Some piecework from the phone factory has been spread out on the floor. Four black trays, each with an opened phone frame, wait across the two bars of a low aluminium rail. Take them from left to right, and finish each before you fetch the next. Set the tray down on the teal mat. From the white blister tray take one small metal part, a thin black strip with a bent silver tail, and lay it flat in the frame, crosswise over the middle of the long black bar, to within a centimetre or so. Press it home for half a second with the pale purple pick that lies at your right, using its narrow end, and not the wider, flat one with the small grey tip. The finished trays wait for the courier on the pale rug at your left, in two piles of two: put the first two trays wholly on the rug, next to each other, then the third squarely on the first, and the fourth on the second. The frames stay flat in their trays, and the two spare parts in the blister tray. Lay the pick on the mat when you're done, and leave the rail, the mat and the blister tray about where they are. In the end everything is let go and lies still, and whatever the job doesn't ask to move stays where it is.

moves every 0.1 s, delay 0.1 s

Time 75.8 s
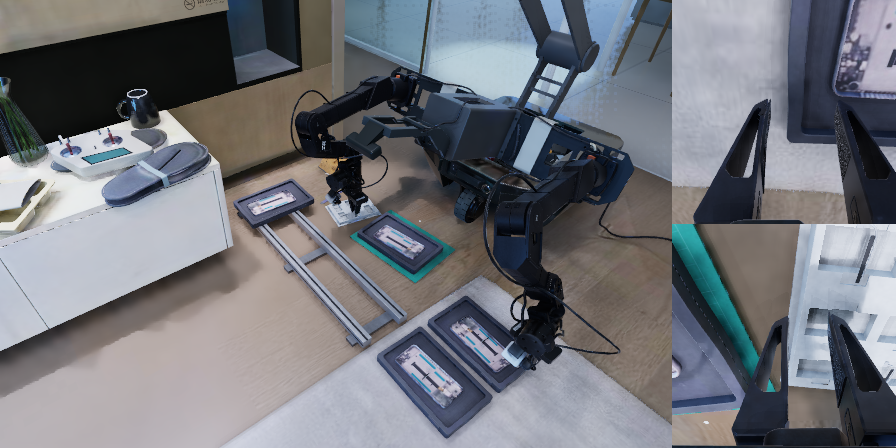C541 R516751546503600500454502589022 L617742391500600501442500582033

R480501506500505502500
R490501503501502502500
R496500500
R496500500
R496500500
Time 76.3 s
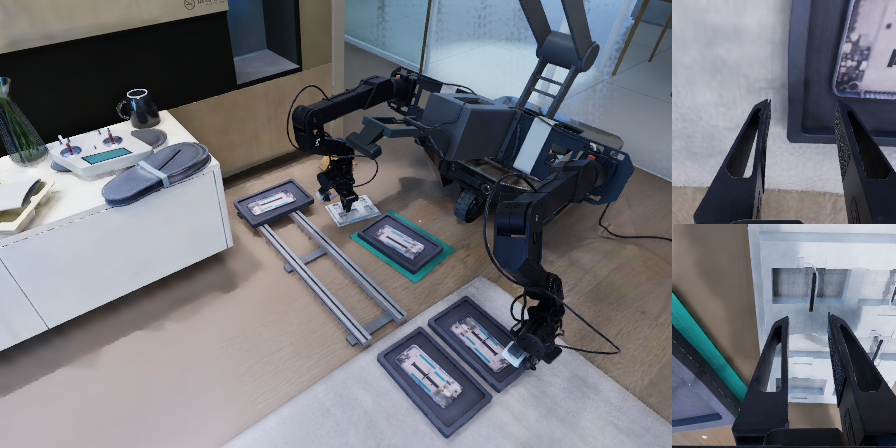C541 R510752549502600500459501591022 L617742391500600501442500582033

R496500500
R497500500
R497500500
hold
hold
hold
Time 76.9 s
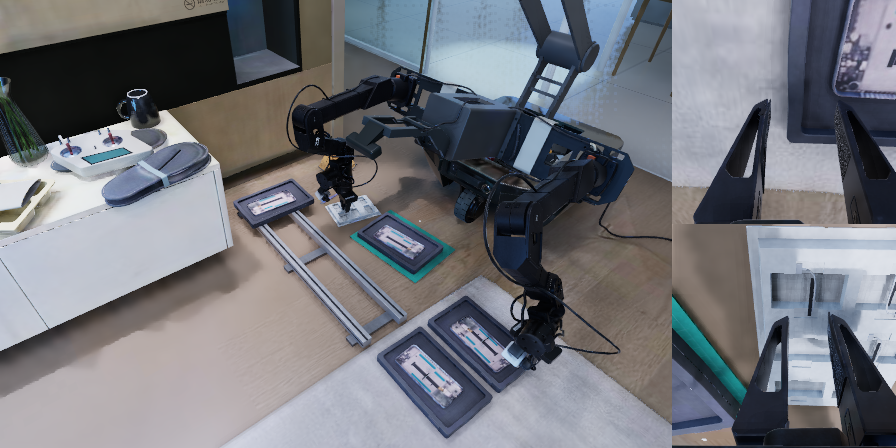C541 R509752548501600500459500591022 L617742391500600501442500582033

hold
R499510500
R498521499
R500522500
R502517502
R502508501
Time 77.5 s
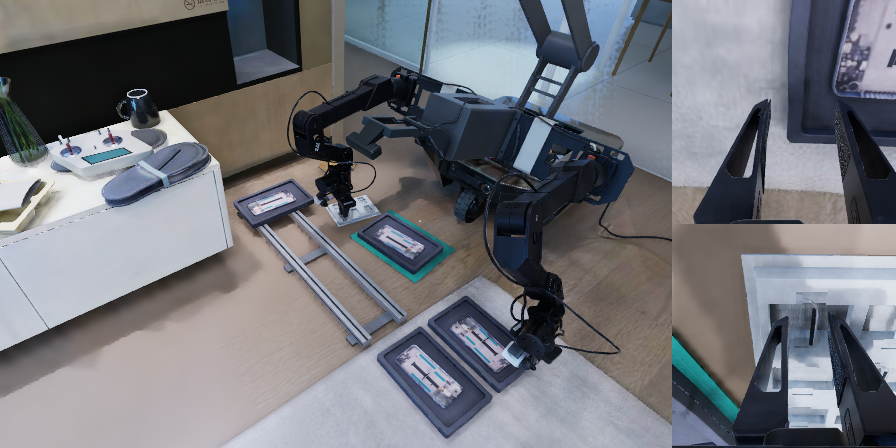C541 R507758548500600500460500592022 L617742391500600501442500582033

R502503501
R503501501
R503501501
R503501501500499500478
R503501501500499500478
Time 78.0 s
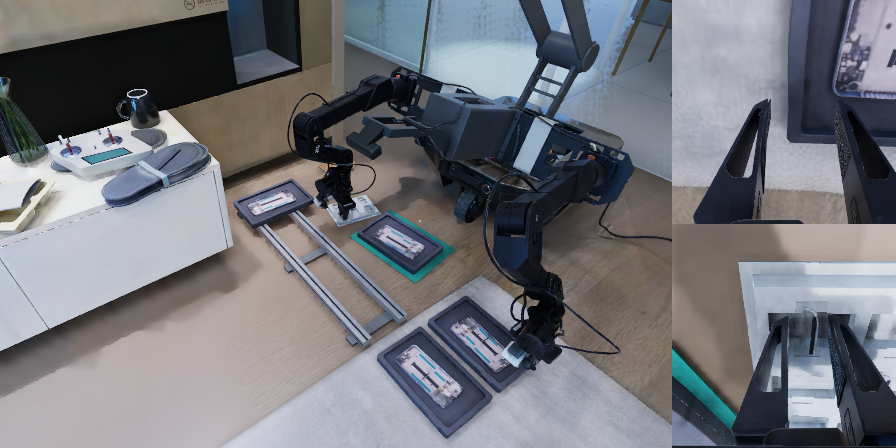C541 R507759548500600500460500592016 L617742391500600501442500582033

R502501501500499499490
R502501501500500499490
R502500501500500500490
hold
hold
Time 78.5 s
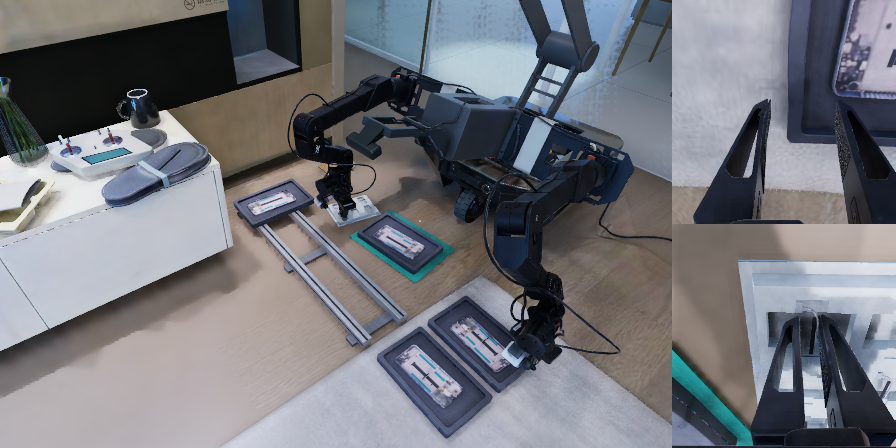C541 R508759548500600500460500591011 L617742391500600501442500582033

hold
hold
R501489501
R501478500
R505469494500498500490
R508467487499497501490
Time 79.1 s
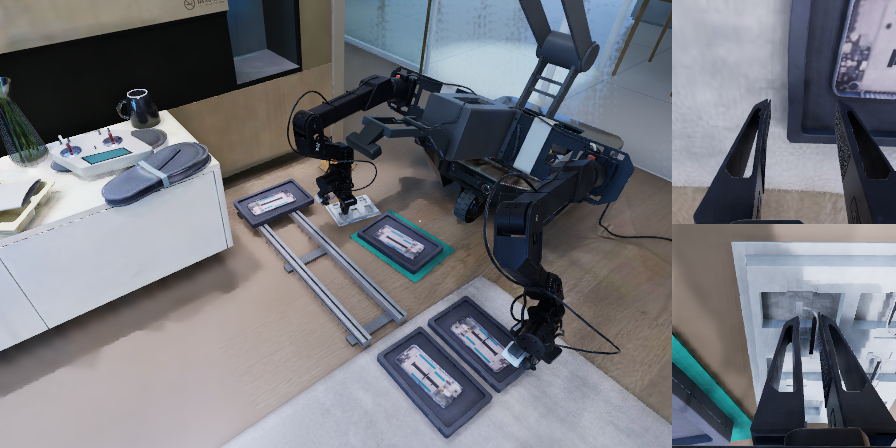C541 R508755549500600502459499591011 L617742391500600501442500582033

R525478475499494500490
R536490466499491500490
R548497456497488498490
R552500453497488498490
R554500451497488499490
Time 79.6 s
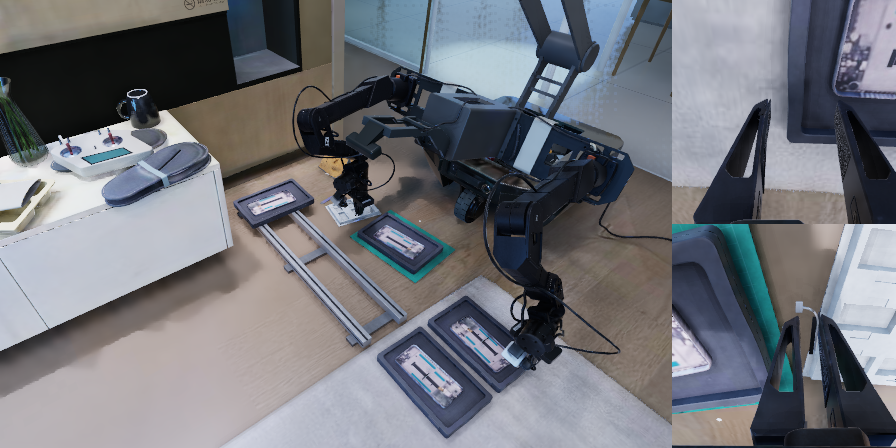C541 R523748537499600503446497584011 L617742391500600501442500582033

R555500451498487499490
R553500453498488498490
R549500455498489499490
R536500465498492500490
R527499473498495499490
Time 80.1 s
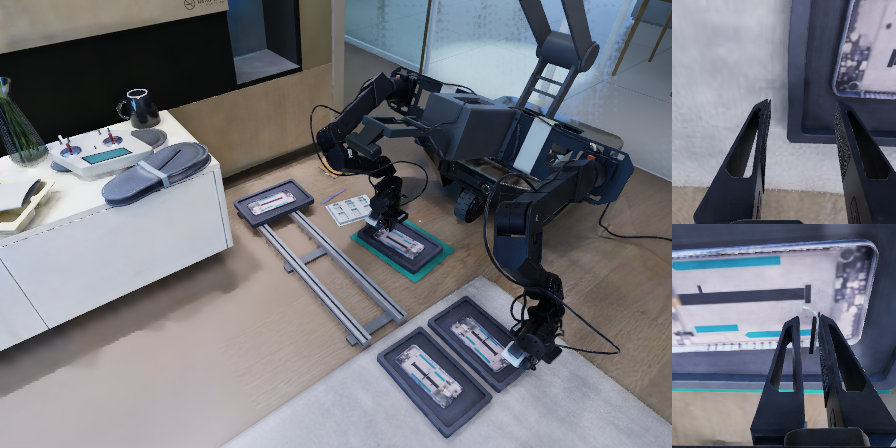C541 R548749516500600501430499571011 L617742391500600501442500582033

R512499486
R502499492
R498499497
R498498497
R498498497
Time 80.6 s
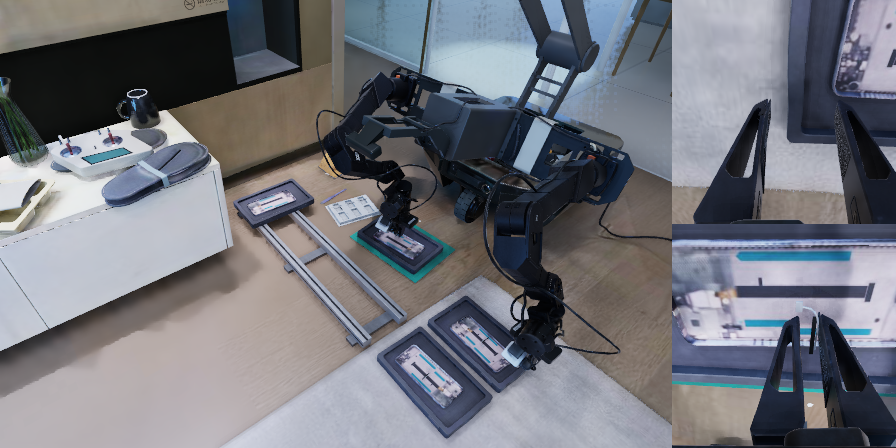C541 R553749512500600500427500569011 L617742391500600501442500582033

R498498497
R498499497
R499499498
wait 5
R498508498500499500490
R497517497500498500490
R497518498
R499517503
R500510503
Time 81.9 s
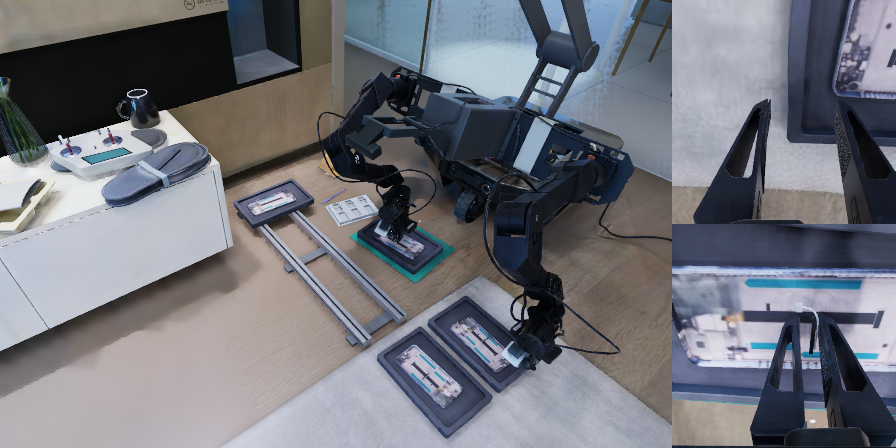C541 R552752509500600499426501568011 L617742391500600501442500582033

R500505503
R500503503
R500502503
R500502503
R500502503
R501502502
R501501501
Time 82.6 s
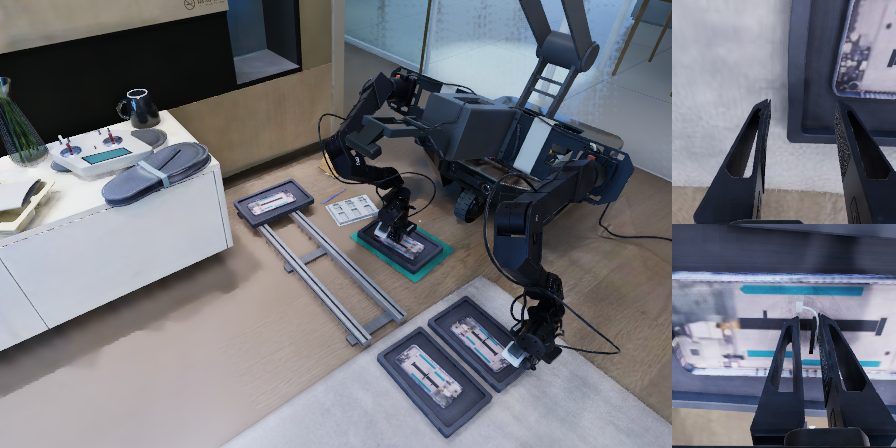C541 R552754509500600499426501568011 L617742391500600501442500582033

hold
hold
hold
R500500500500500500514
R500499500500500500511
R499490501500500500507
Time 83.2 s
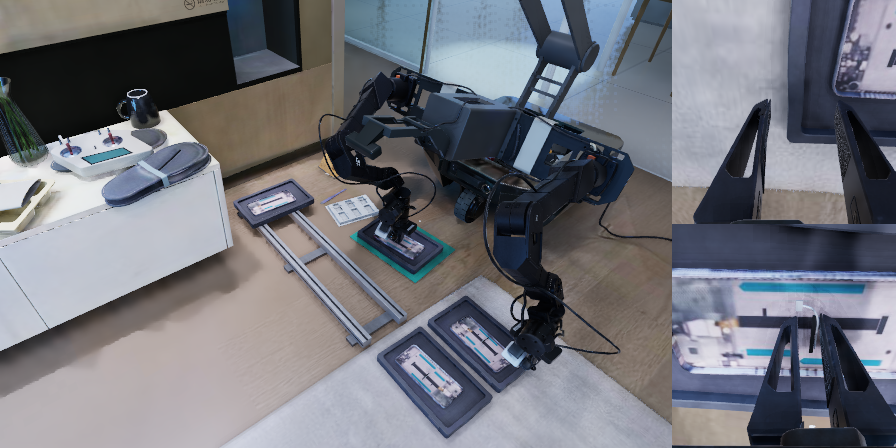C541 R552754510500600500426501567017 L617742391500600501442500582033

R498480502
R492481511
R488486519500501499500
R478493537502501498500
R468498550503501498500
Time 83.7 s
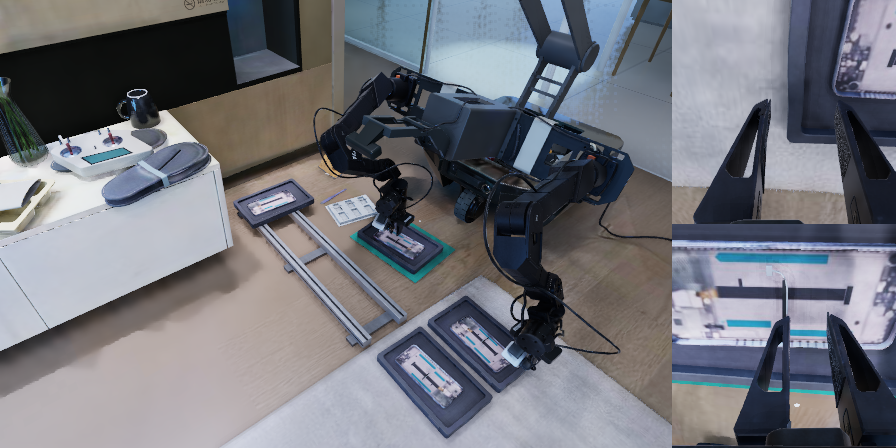C541 R549749515502600500426501567021 L617742391500600501442500582033

R462499558504502499500
R462498560504502499500
R462497561503502499500
R461497562503502499500
R461497563504502499500
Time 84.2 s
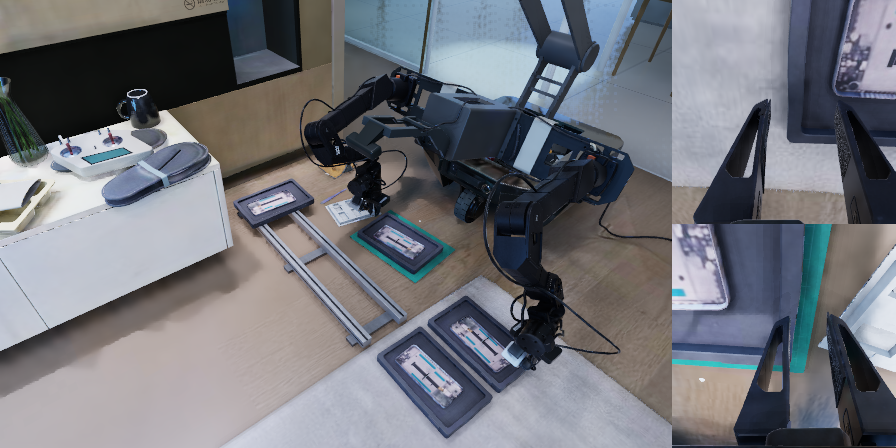C541 R533749542507600503428503570021 L617742391500600501442500582033

R461497562505502500500
R461497561505502500500
R461498561504502499500
R462501559504502500500
R465504557505503501500
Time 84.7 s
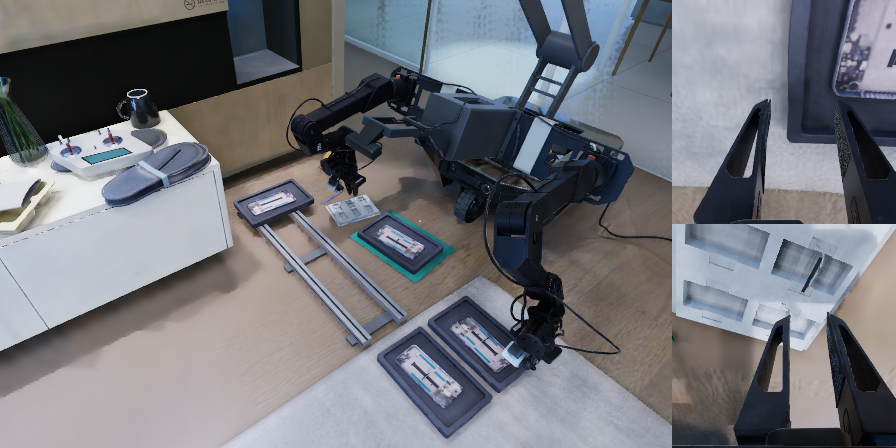C541 R515748570511599506430503572021 L617742391500600501442500582033

R475507543503502500500
R481509530
R490506515
R496502506
hold
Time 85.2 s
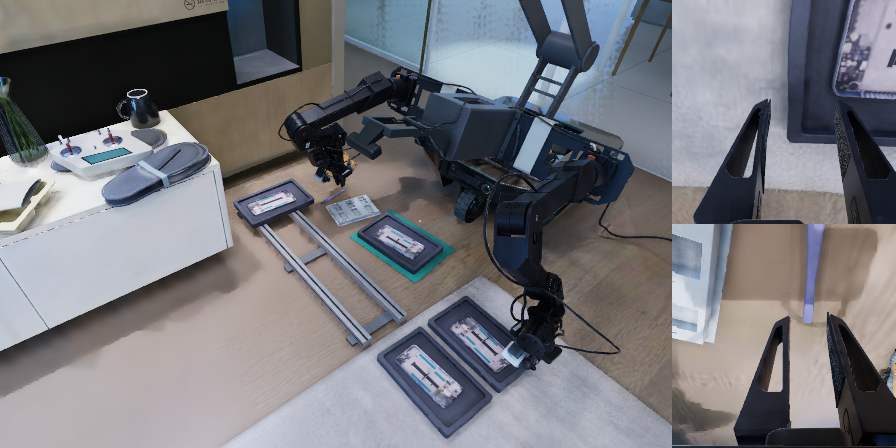C541 R505751586511599509432501573021 L617742391500600501442500582033

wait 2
R502507502504499496500
R503514505509499492500
R501520503509499491500
R501523499508498490500
R500520498505498494500
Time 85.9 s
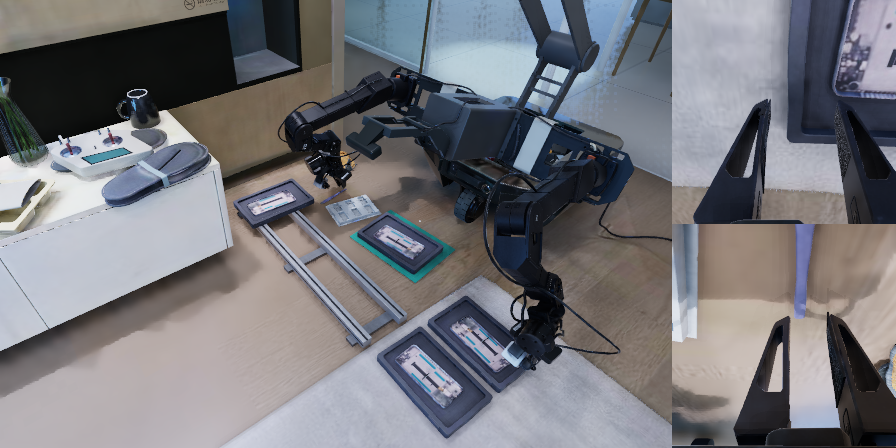C541 R507756590522595522432499573021 L617742391500600501442500582033

R499516496
R502508498
R503503499
R503503499
R503503499
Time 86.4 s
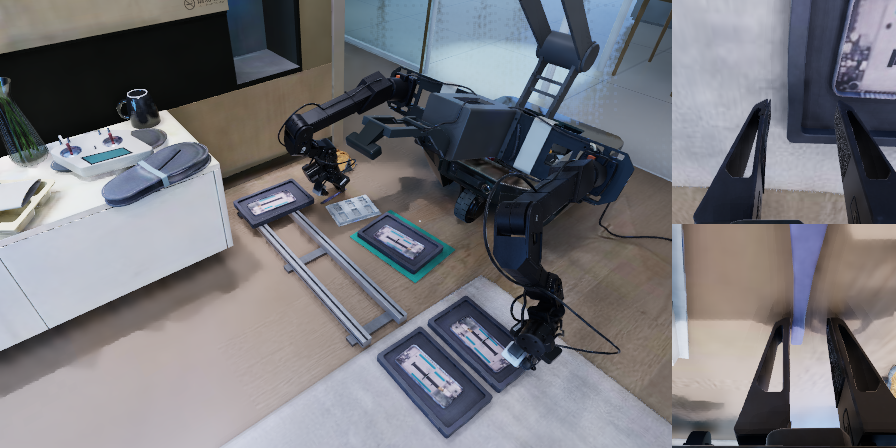C541 R506760589524594525430499572021 L617742391500600501442500582033

R503503499500500499479
R503502499500500499479
R504503497499500499492
R503503496498500499493
R503502497499500499493
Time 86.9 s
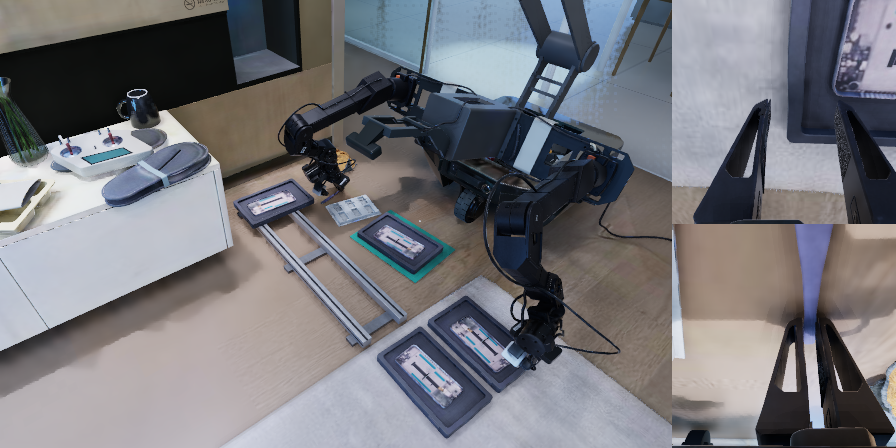C541 R506760590524594526430498572007 L617742391500600501442500582033

R504502497499500499493
R504502497
R503502497
R503502497
R503502497
R504502497
R503502497
R503502497
R504502497
R503491497
R503480497
R505469492499500501493
R506466485498500503493
R515475469497500504493
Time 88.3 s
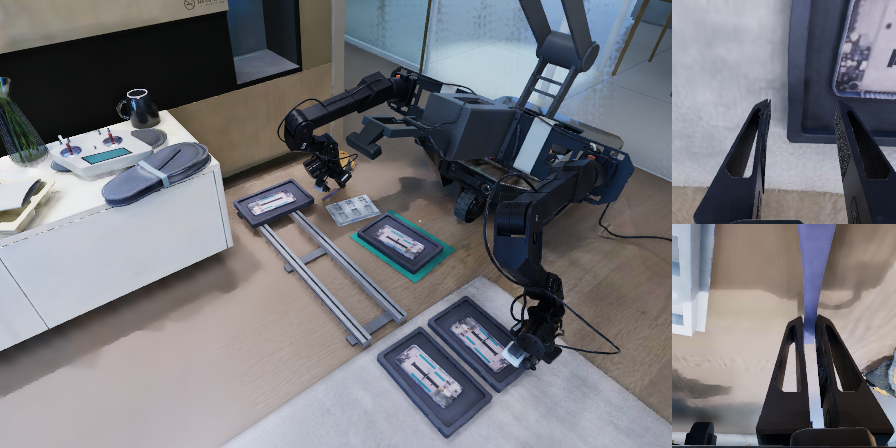C541 R508753587525594524430500572007 L617742391500600501442500582033

R523485456495499504493
R530491443492498504493
R532493440492498505493
R534493436491498505493
R535493436491498505493
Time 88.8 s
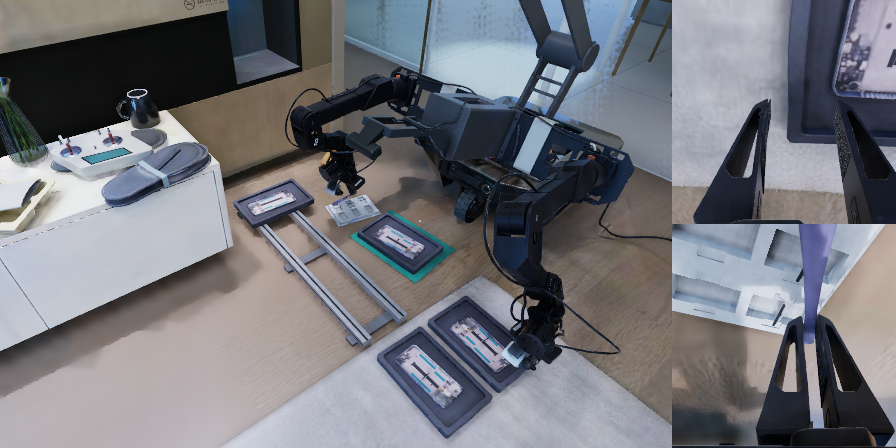C541 R518748565514598517429498571007 L617742391500600501442500582033

R534493436491498504493
R534494437491499504493
R533496436490499506493
R534496436489498508493
R533497439488498509493
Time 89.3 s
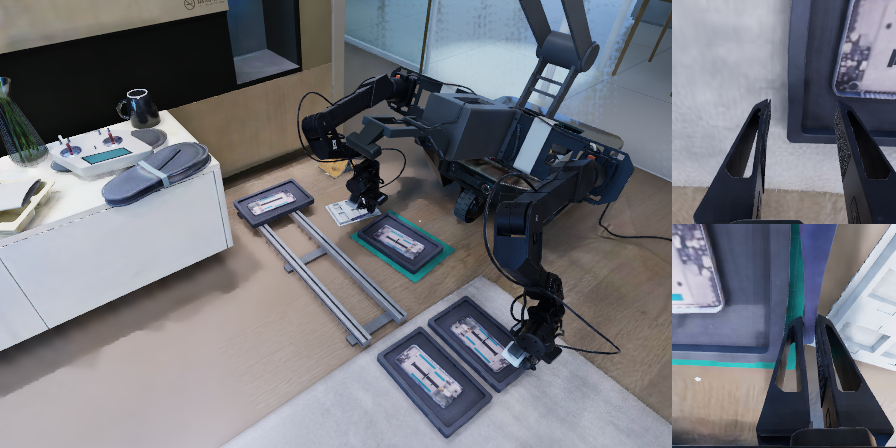C541 R533746535501600504428498569007 L617742391500600501442500582033

R531498442487498510493
R524499457489499508493
R519499469491500506493
R508499485495500504493
R503499494
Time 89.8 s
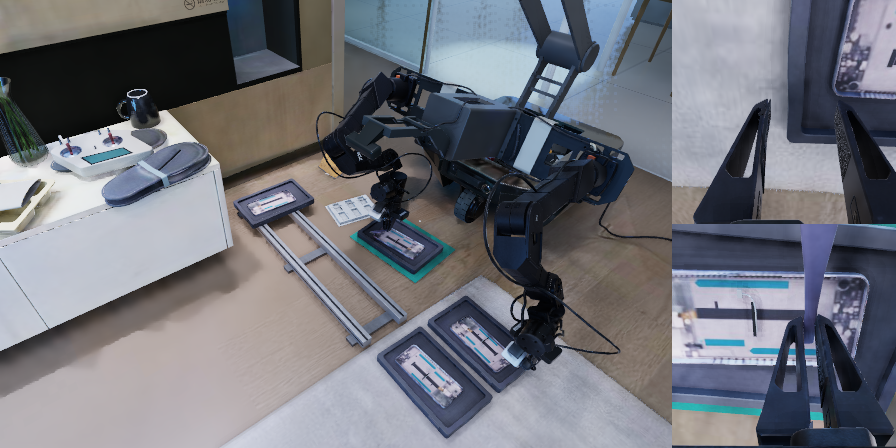C541 R544745514487598486426500567007 L617742391500600501442500582033

hold
hold
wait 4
R506504494
R512509488498500502493
R515513487
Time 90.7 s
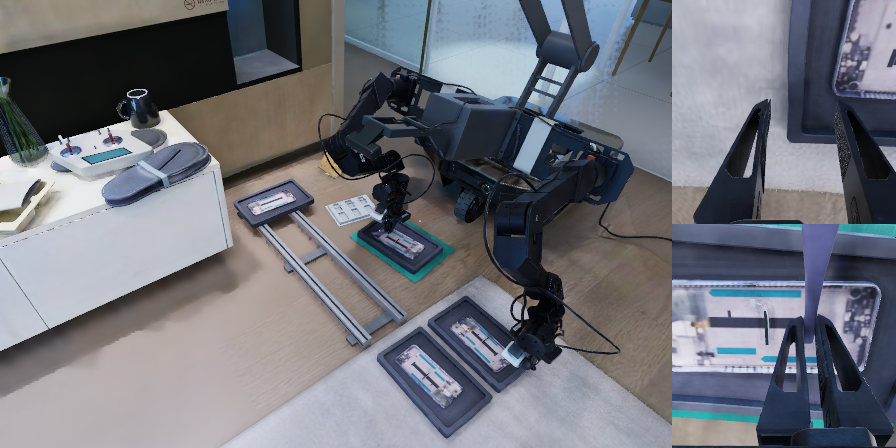C541 R545746511485598484426500567007 L617742391500600501442500582033

R514515491499499501493
R506513495
R503510499
R500509500
R500509500
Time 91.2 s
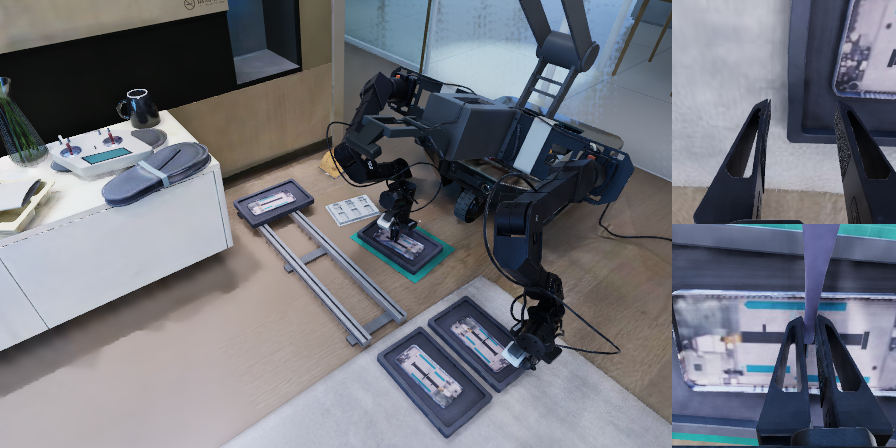C541 R549751507484597482426500567007 L617742391500600501442500582033

R500508500
R501506501
R501504502
R502504502
R502504502
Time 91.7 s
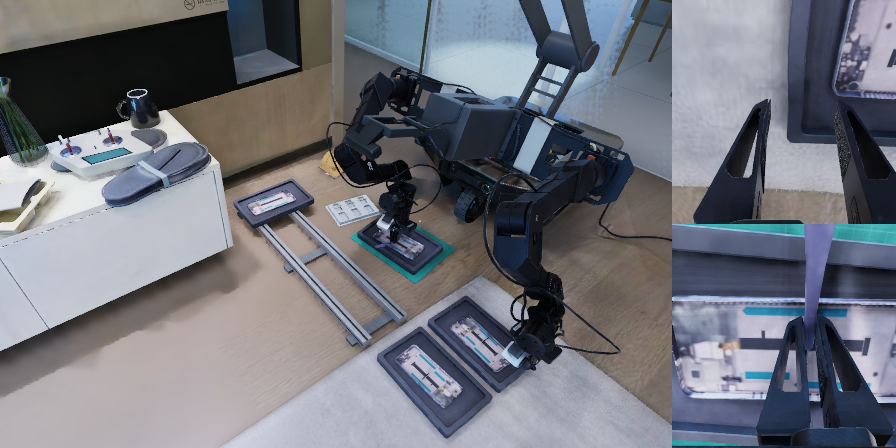C541 R549752507484597482426500567007 L617742391500600501442500582033

R502504502
R502504502
R502504502
R502504502
R502504502
R502504502
R502504502
R500496501501500498493
R497489499502500497493
R493486507504500496493
R489486513504501495493
R484493532506500494493 L495500511
R478499546507500494493 L490500523500499500500
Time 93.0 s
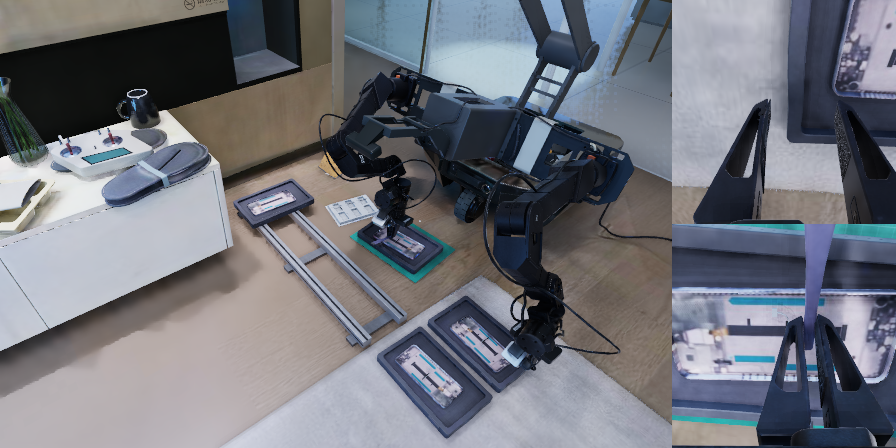C541 R546747510490599486426502568007 L617742391501600500442500582033

R469504560509501495493 L482501545501498500500
R467503565509501494493 L475500557500498501500
R466502567510501494493 L471500568502498502500
R465501567510502494493 L471499570502498501500
R465501567510502494493 L471499571
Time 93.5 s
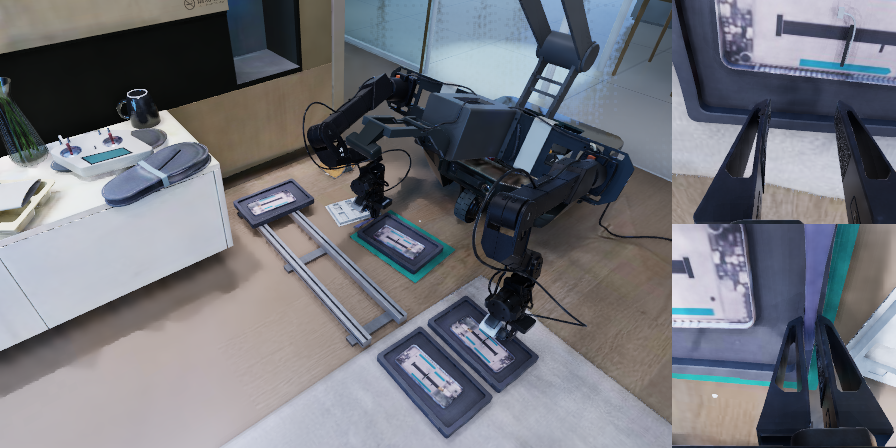C541 R533748536502600498428503569007 L609743414502600498438503579033

R465501569510502494493 L470500571503499502500
R466501568510502494493 L472501573503498501500
R466501568511502495493 L472501572503498501500
R466501567511502495493 L472501573503499501500
R466501565510503495493 L472501571502499501500
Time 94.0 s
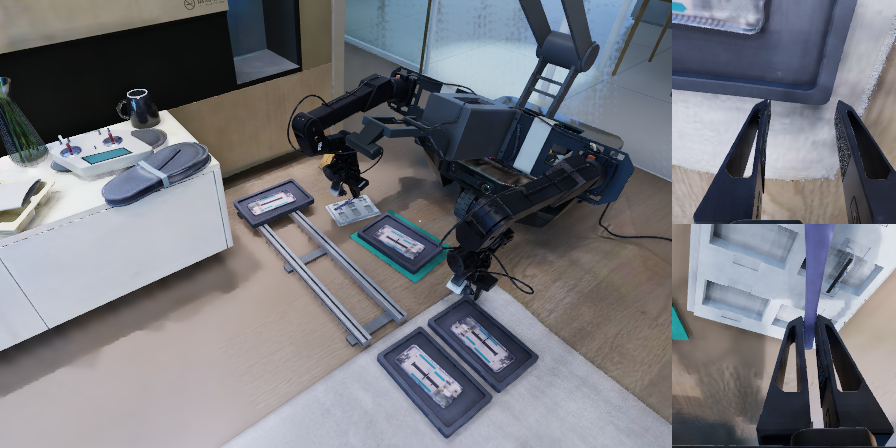C541 R518749567516598511430503571007 L595744447502600498435503576033

R469503553508503497493 L469502571502499502500
R475505543507502498493 L468502570502498502500
R487517526504501498493 L470501568502498502500
R494527514503501499493 L471501565
R499525506 L477501550501499501500
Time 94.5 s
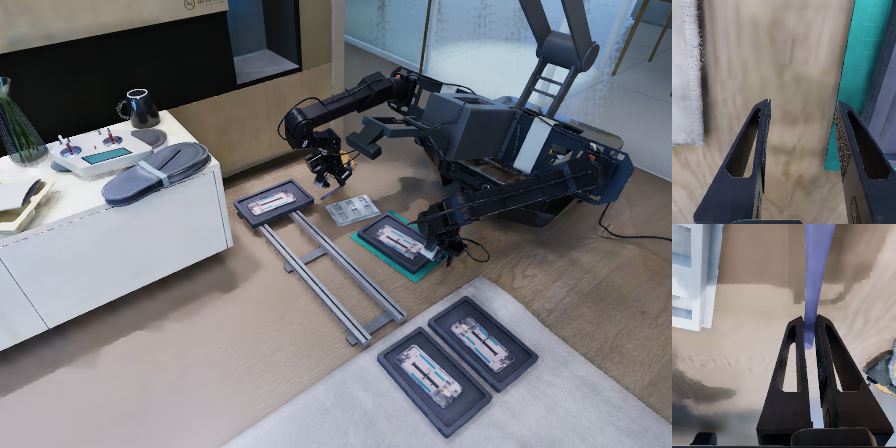C541 R507754587521596520431500573007 L582744479501600499432501574033

R501519502 L482501537
R502510501 L490500518
R502504500 L495500506
hold
L498500500
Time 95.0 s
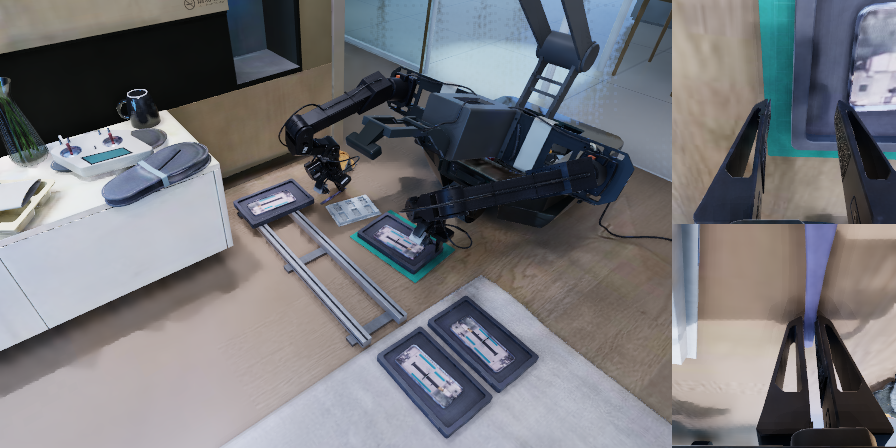C541 R507760588521595521431499572007 L577745491501600500432500573033

L498500500
hold
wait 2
L500509501
L501517501500499500500
L502524502
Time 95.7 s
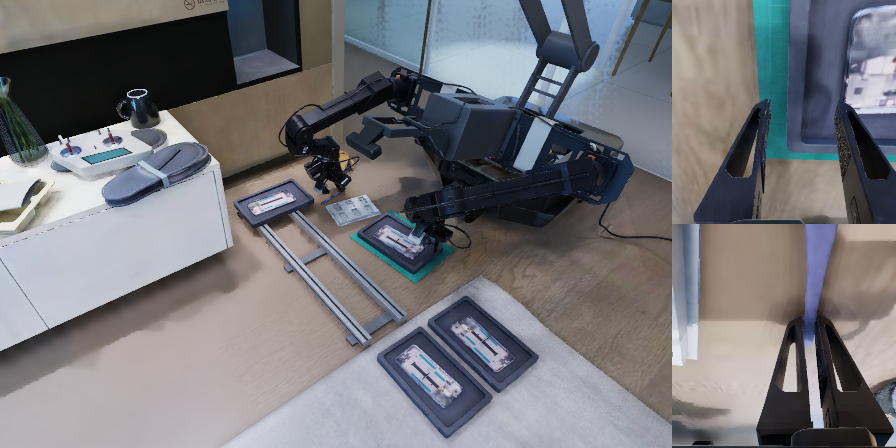C541 R507760588522595521431500573007 L576746492500600501431500573033

L503527499500498500500
L501522499
L501516498
L500508498
L500504498
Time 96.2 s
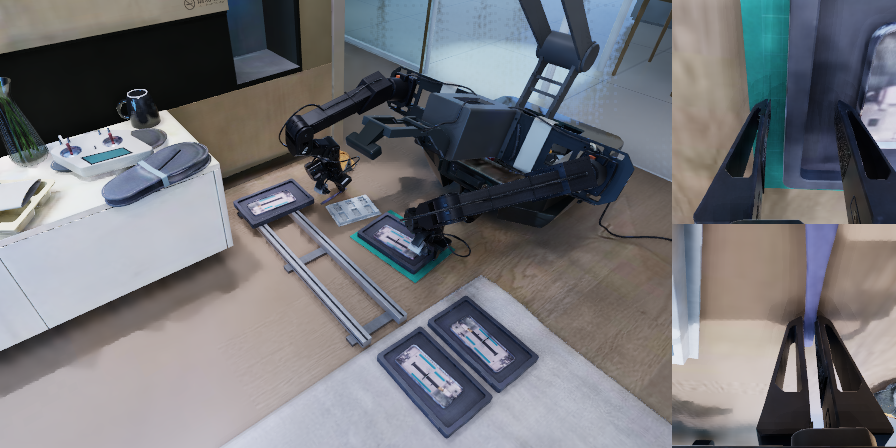C541 R507760588522595521431500573007 L577755493500600501430500571033

L500502498
hold
L501501499500501500467
L501501499500501500467
L501501499500500499481
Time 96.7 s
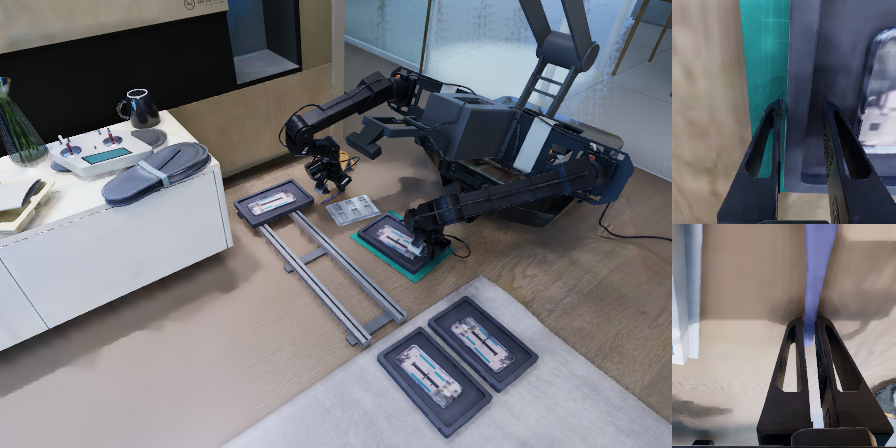C541 R507760588522595521431500573007 L577756492500600501430500572015

L500501500500500500490
L500501500500500500491
L500501500500500500491
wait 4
R499499500500500500514 L503488497
R500499500500500500514 L505476494
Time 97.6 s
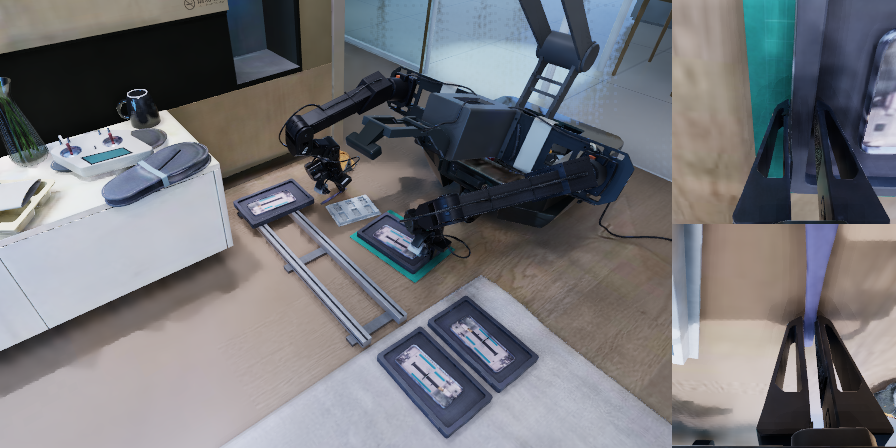C541 R507760588522595521431500573008 L577755492500600501430500572010

R500486500500501500511 L513469481
R500473500 L514468473
R493468498500506502514 L526477456
R487469496500511503513 L535486444
R479475493500520505507 L540490434
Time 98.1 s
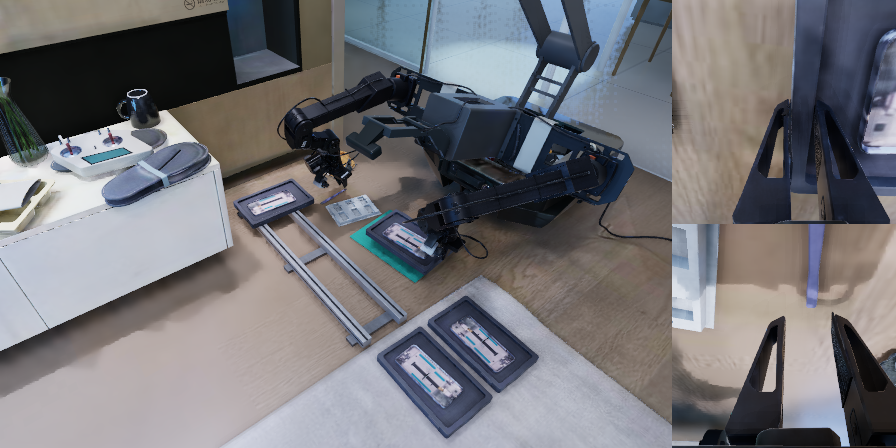C541 R507751587523595519436500577029 L586745479500600502431498572010

R473481491501528507500 L538489435
R467484489501532508500 L529489431
R463484487501533508500 L522490428498500499490
R463484487501533508500 L506492424497501500490
R463485487501533509500 L496493425
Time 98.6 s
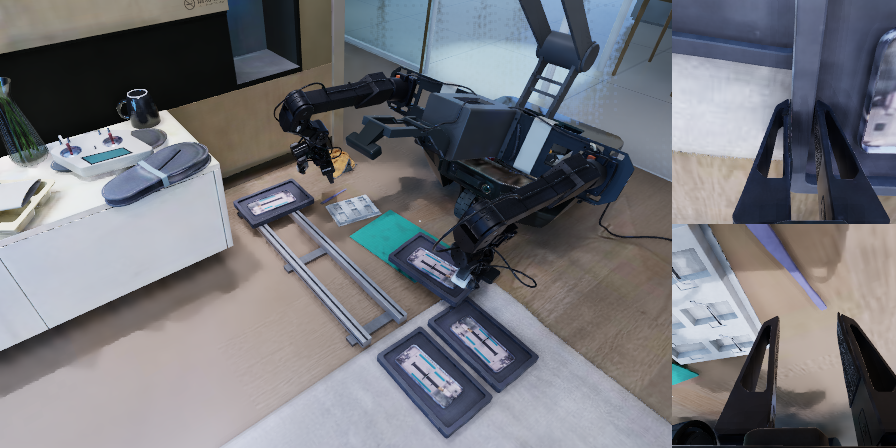C541 R494742582521597509487494599033 L600743447501600503432499573010

R466487488501533509500 L480495425498501501490
R468489489501533509500 L470496425497502501490
R472493490500533508500 L464497426497503502490
R474495491500533508500 L462497428498503502490
R476496492501532508500 L462497429498503502491
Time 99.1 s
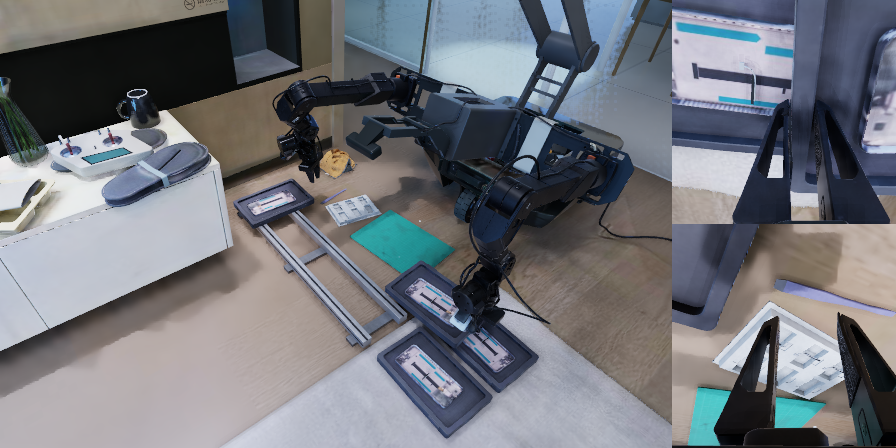C541 R481738577511599502551493586033 L591742413502600503435499576010

R475496491500530508500 L461497429497503502491
R480497492500522507500 L463498432497503501491
R485498495500515505500 L466499436498503501491
R492498496500507503500 L473498450
R495499498 L479497462499502501491
